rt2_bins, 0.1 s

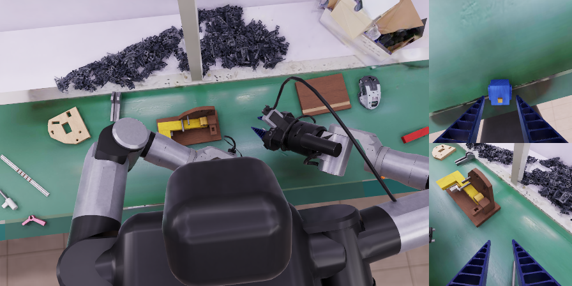R 332 -172 136, 49 60 -63, 77 -63 0, 36. L 138 -46 32, -2 -1 -100, -34 -94 2, 51. Camera 82 -11 1159, 20 -2 -98, -11 -99 0

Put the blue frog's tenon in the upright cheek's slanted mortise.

0 128 128 128 128 128 128 167 128 128 125 128 128 128 127
